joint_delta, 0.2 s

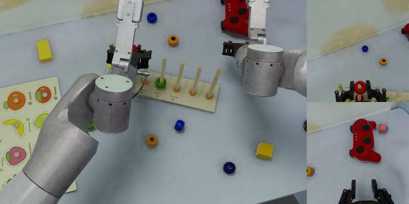R joints 85 46 -115 -97 128 -8 -58, 542 -287 75, 63 -24 -74, -36 -93 0, 33. L joints -45 16 56 -86 -68 44 43, 576 -36 119, 74 -29 -61, -40 -92 -5, 25. Camera 131 44 842, 39 -12 -91, -28 -96 0

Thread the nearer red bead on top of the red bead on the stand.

R500500500500500500500499 L506504505504507491494494
